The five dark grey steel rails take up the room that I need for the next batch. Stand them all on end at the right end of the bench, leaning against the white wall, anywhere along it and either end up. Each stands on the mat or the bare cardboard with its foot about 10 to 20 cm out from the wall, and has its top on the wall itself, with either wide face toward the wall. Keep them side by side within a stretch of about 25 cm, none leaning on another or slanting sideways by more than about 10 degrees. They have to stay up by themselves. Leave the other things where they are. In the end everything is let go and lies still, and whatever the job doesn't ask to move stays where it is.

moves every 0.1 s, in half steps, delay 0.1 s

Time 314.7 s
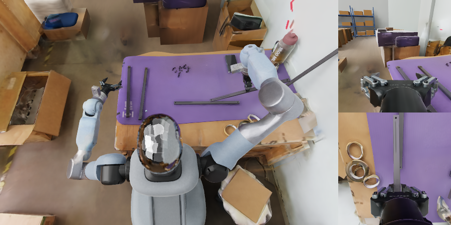C562 R620732410530595499499501600021e594630326 L404748449521531593598501478104e378752293

R570466512501500482490e475488513
R570468512501500482490e473488514
R570468512499500483490
R574470510501500482490
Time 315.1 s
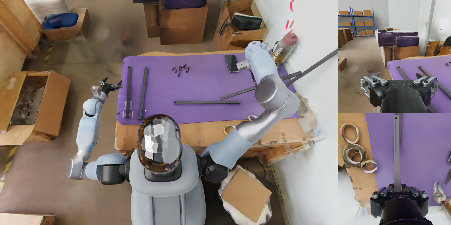C562 R634725412541591500498501600021e591628328 L404748449521531593598501478104e378752293

R572468511501500482490
R570468512501500482490
R571468513501500482490
R570470512501498482490
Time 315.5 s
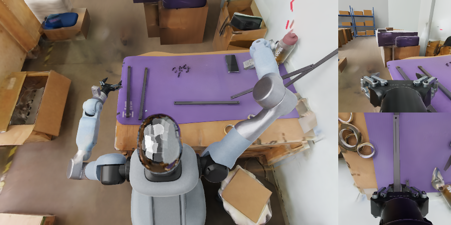C562 R648720414552585501498500600021e590629331 L404748449521531593598501478104e378752293

R570468512500498480490e485502517
R569468510500500480490e484504520
R572468511502500480490
R574472510502500480490
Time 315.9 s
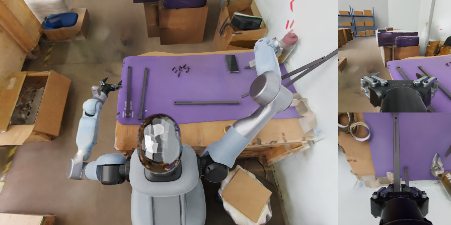C562 R661714417563578502497500600021e588630334 L404748449521531593598501478104e378752293

R572472511500500480490
R572472511500500480490
R572470511502500480490
R573472508502500480490
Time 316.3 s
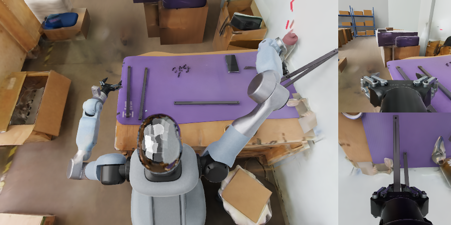C562 R675709419573569503496500600021e588633338 L404748449521531593598501478104e378752293

R573474508500500478490
R574476510500500478490
R574480510502500480490
R573482508502500480490
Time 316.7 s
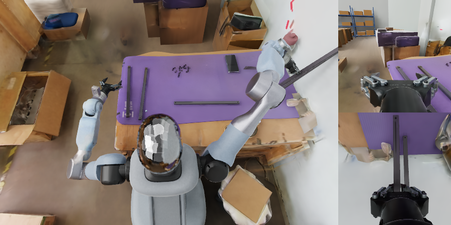C562 R689705422582558504495500600021e589637342 L404748449521531593598501478104e378752293

R567500504500500485490
R561514505500500489490
R553524501499500494490
R539526501
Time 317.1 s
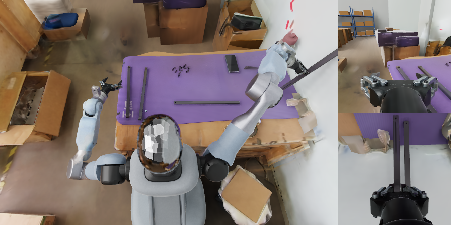C562 R702707423586550505495500600021e591644346 L404748449521531593598501478104e378752293

R530522500
R518512501
R513508501
R512510503
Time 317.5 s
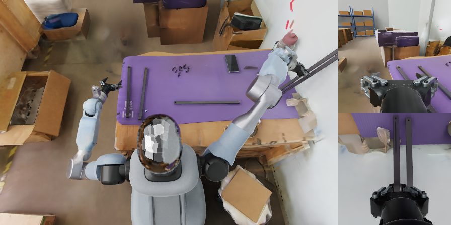C562 R707712423587550504495500600021e594649348 L404748449521531593598501478104e378752293

R512512502
R511510500
R510508502
R507504501
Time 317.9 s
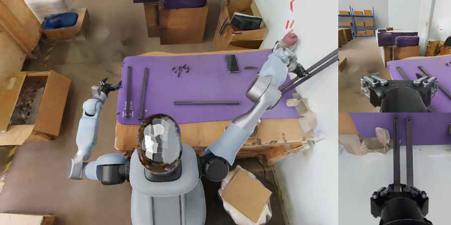C562 R708715423587550504495501600021e595651349 L404748449521531593598501478104e378752293

R504504500
R504506500
R504506500
R504504498
